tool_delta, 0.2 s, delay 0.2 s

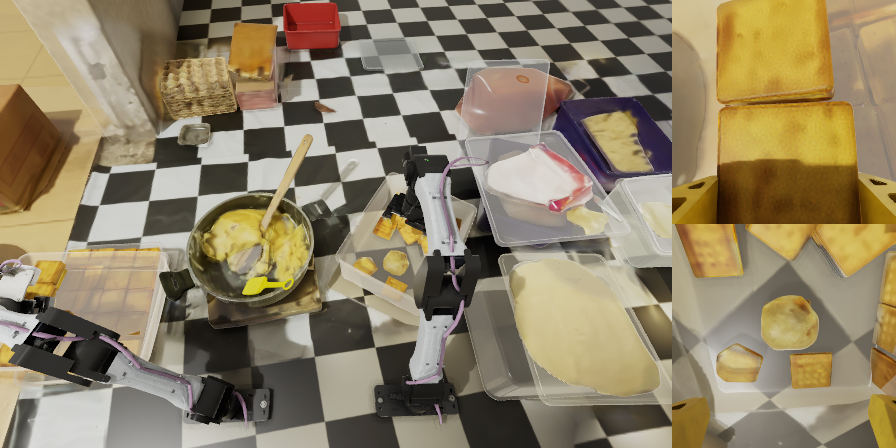R 203 781 505, 2 100 3, 86 0 -51, 81. L -730 824 315, -21 78 58, 96 28 -3, 60. Camera 967, 1 83 55, 100 -1 0

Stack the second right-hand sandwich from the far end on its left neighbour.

R500500500500500500499 L498497503500501500496
